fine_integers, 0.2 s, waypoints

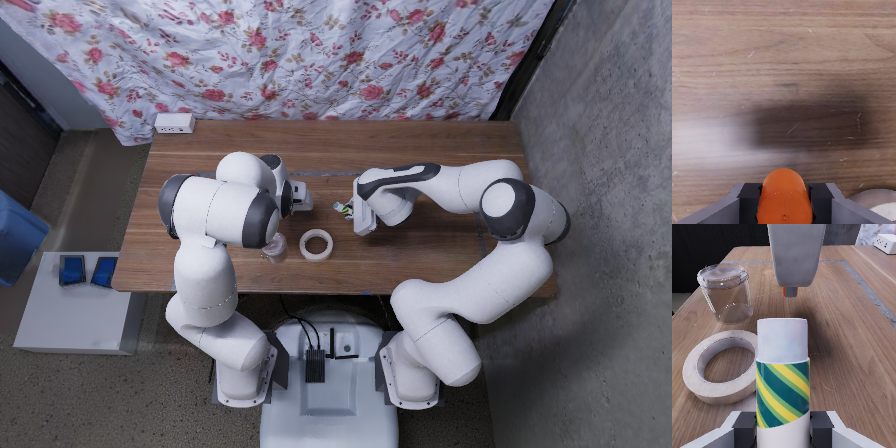R 438 -62 107, 0 71 -70, 100 0 0, 26. L 449 155 81, 0 -4 -100, 0 -100 4, 25. Camera -198 -36 1257, 46 1 -89, 1 -100 -1
43786,-6162,10669,-17584,-17584,-7365,2594,44891,15511,8133,31036,-17,-63,2533

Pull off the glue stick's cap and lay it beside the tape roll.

43782,-6170,10765,-17629,-17631,-7318,1541,44880,16511,5133,31212,-18,-8,1483
